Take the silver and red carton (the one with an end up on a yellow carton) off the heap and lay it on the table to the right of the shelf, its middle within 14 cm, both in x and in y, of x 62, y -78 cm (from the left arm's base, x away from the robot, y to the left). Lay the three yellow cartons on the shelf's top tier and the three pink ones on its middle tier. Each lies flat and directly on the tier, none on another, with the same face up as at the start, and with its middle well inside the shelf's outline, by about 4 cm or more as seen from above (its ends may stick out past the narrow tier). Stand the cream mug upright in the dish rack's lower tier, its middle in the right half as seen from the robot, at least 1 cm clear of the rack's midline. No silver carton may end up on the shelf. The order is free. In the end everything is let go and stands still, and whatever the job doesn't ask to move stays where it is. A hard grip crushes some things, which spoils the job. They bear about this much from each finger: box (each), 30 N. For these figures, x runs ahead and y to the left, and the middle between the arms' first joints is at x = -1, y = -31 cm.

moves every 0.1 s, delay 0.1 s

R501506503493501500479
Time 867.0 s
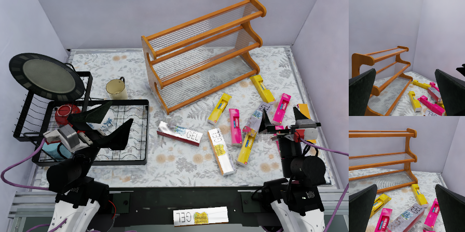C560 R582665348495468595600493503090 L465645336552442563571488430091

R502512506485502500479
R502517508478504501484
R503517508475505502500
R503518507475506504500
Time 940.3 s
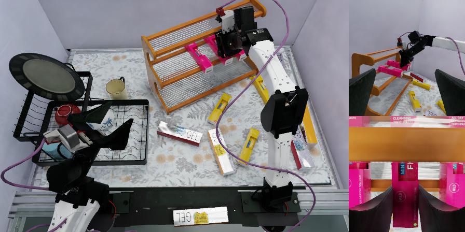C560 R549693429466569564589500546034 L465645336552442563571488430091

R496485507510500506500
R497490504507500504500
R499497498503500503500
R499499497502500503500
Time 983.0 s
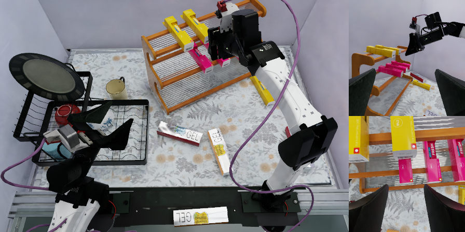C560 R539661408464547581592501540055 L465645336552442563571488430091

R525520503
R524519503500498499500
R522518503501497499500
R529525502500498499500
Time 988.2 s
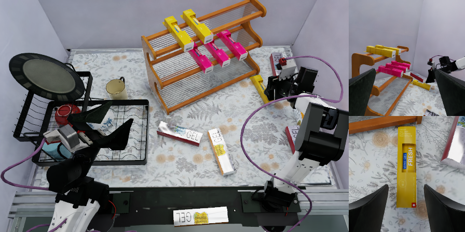C560 R603721406475556579596502529055 L465645336552442563571488430091

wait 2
R500502501
R500505500
R500507500
R500507502
R501506504
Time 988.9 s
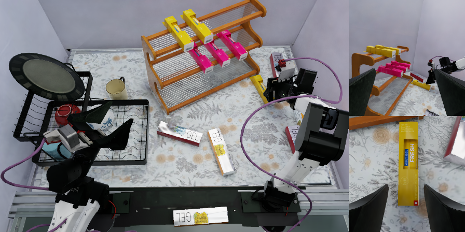C560 R603723404475557578596503529055 L465645336552442563571488430091

R502507506
R502509506
R502509506
R502509506
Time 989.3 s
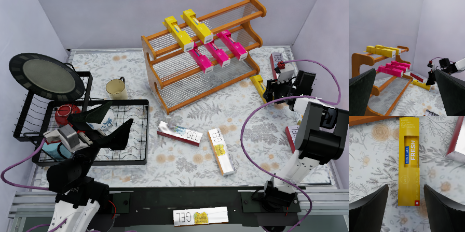C560 R603726404474557578596503529055 L465645336552442563571488430091

R502506506503500498500
R502506506503500498500
R502506506503500499500
R503507507503501499500
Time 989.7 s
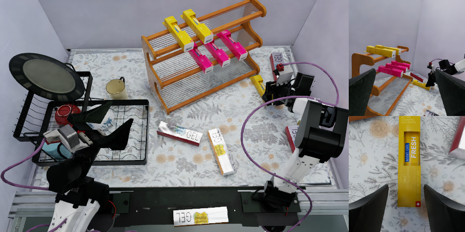C560 R603728404474557578596503529055 L465645336552442563571488430091

R502509507
R502509506
R502506506
R503506506503501498500
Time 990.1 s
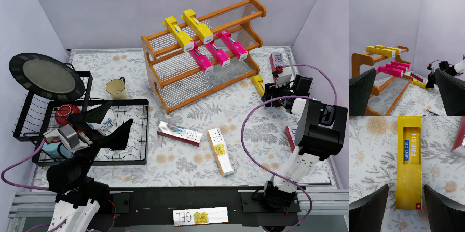C560 R603731404474558578596503529055 L465645336552442563571488430091

R503506507503501498500
R503508507
R503509506
R503506506
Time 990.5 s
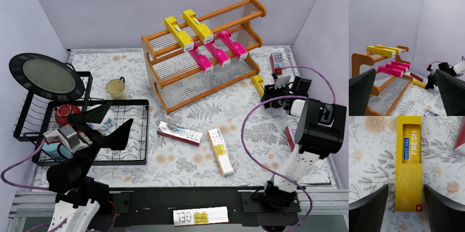C560 R603734404474557578596503529055 L465645336552442563571488430091

R503502506
R504499507503501498500
R504499506503501499500
R503499506
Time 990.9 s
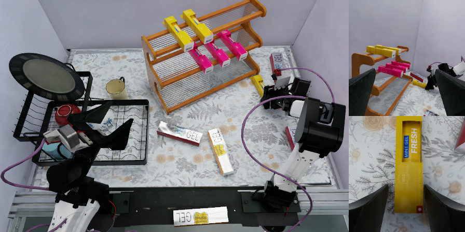C560 R603734404475557578596503529055 L465645336552442563571488430091

R503500506
R501500505
R502500503
R502499502
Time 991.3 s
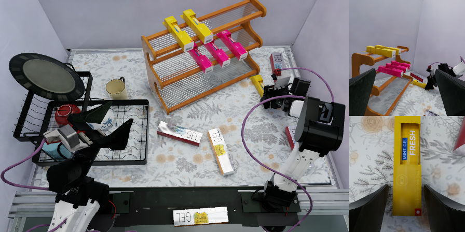C560 R603735405475556579596502529055 L465645336552442563571488430091

R502498501
hold
hold
hold
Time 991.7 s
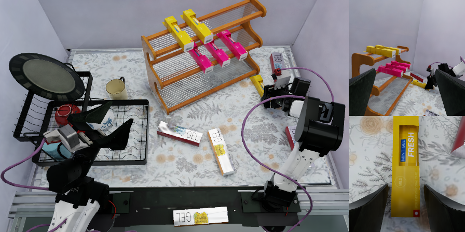C560 R604734406476555580596501529055 L465645336552442563571488430091

R500500500499500500494
R499499500499500500494
R500499500499500500487
R500499500499500500487
R500499500499500500487
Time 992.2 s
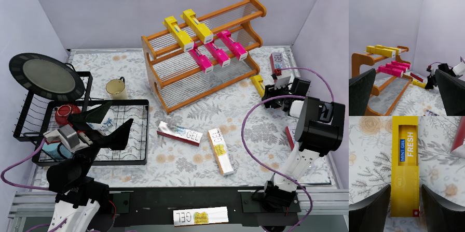C560 R604734406476556580596501528045 L465645336552442563571488430091

R500498500499500500487
R505487498502500499487
R509477495504500498487
R508458494504499498494
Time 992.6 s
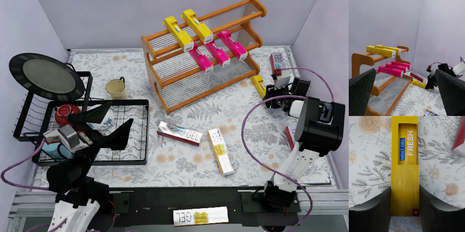C560 R604734405476556579596502528036 L465645336552442563571488430091

R508440493505499498494
R504420499507498498494
R501406505509497498504
R499427506508496498500
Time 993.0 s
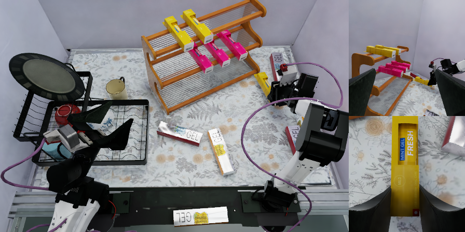C560 R606718404478556580597501526036 L465645336552442563571488430091

R493432503506496500500
R488437500504495502500
R480428501505494503500
R475412505509494502500
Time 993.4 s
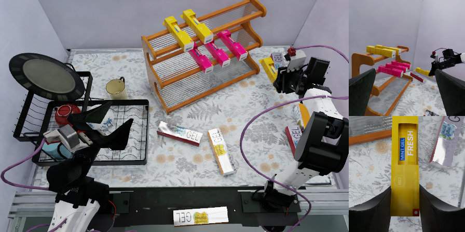C560 R606704405478554581596500526036 L465645336552442563571488430091

R476427503510494502500
R466431500509492502500
R459437497507491503500
R450435496506490504500
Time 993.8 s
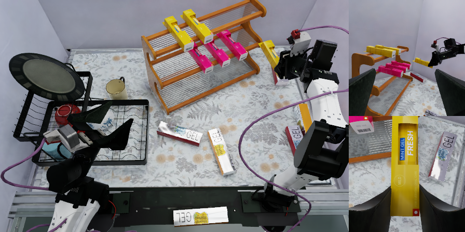C560 R599683407473549583595499531036 L465645336552442563571488430091

R442425496508489503500
R458440494508492502500
R458446493506494502500
R456451493504494503500
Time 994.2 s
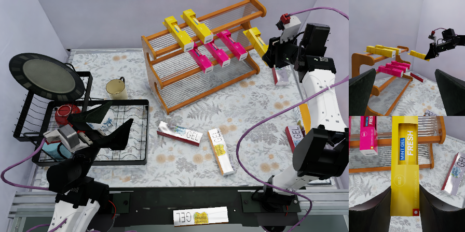C560 R583668407463545581591500542036 L465645336552442563571488430091

R451444496503495502500
R447436498503495502500
R467455501
R487480501
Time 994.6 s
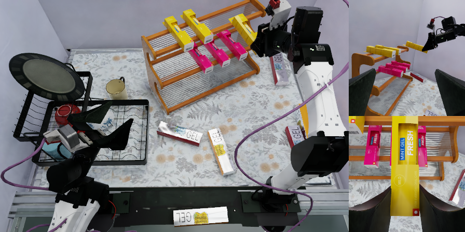C560 R566649406456540580587499549036 L465645336552442563571488430091

R501502500496503501500
R506506502497503500500
R504500504
R504494504503501500500
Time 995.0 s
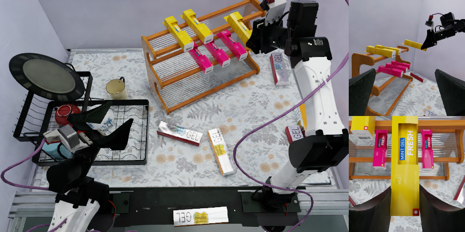C560 R566651405457545578588502547036 L465645336552442563571488430091

R503492504504501500500
R502491504504501500500
R501492503504501500500
R500492503504500500500
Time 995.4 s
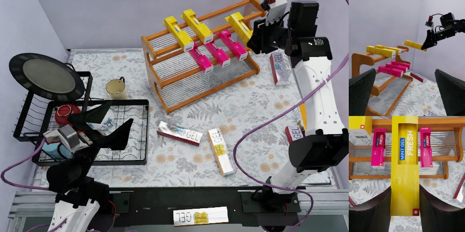C560 R567651406458545579589502546036 L465645336552442563571488430091

R499492503503500500500
R499494501
R499495500
R499498500
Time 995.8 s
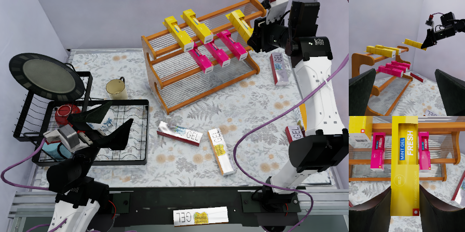C560 R567650406458543580589501546036 L465645336552442563571488430091

hold
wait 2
R492501512
R484501525501499501500
R478503537
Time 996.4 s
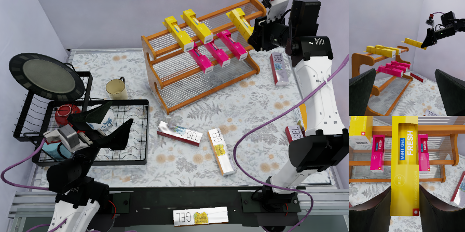C560 R567648408459542581589500545036 L465645336552442563571488430091

R479509531
R478509530
R477505529500501500500
R473498533
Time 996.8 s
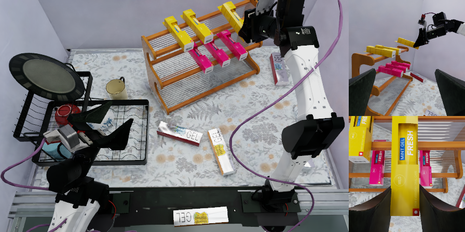C560 R560649420458540581589500546036 L465645336552442563571488430091

R476502525
R477512525498501501500
R481520522496502501500
R482521522496502500500
